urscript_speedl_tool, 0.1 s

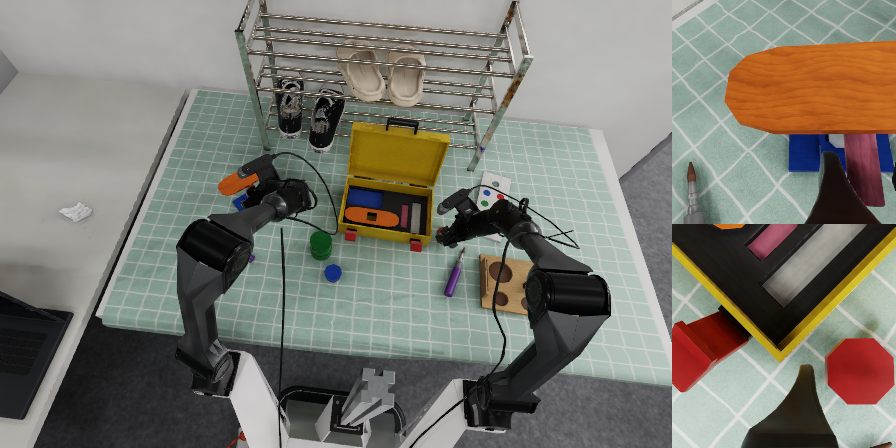R 316 854 475, -25 91 33, 81 1 59, 56. L -187 812 566, -54 67 50, 77 14 63, 35. Camera 910, 2 87 50, 100 -3 0

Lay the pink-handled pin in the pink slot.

speedl(in_tool([0.000, 0.000, 0.000, 0.00, 0.00, 0.00]), a=5) # right
rq_move(111) # right
speedl(in_tool([0.009, -0.001, -0.007, 0.05, 0.09, 0.02]), a=5) # left
rq_move(255) # left
